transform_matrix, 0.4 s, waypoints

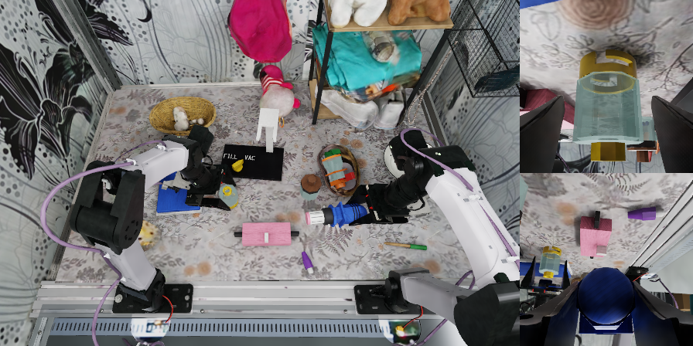R 166 -192 164, -1 36 -93, -99 -13 -4, 42. L 278 130 38, -4 -27 -96, 99 -16 0, 75. Camera -117 6 852, 50 3 -86, 1 -100 -3
right matrix: 0.140 -0.990 -0.009 0.166 -0.924 -0.133 0.358 -0.192 -0.356 -0.042 -0.933 0.164; gripper: 0.042
left matrix: 0.155 0.987 -0.041 0.278 0.950 -0.161 -0.268 0.130 -0.271 0.002 -0.963 0.038; gripper: 0.075

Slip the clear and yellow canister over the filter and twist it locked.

right matrix: 0.135 -0.991 -0.011 0.167 -0.933 -0.131 0.337 -0.196 -0.335 -0.035 -0.942 0.161; gripper: 0.000
left matrix: 0.153 0.987 -0.044 0.278 0.948 -0.159 -0.274 0.129 -0.278 0.000 -0.961 0.038; gripper: 0.022
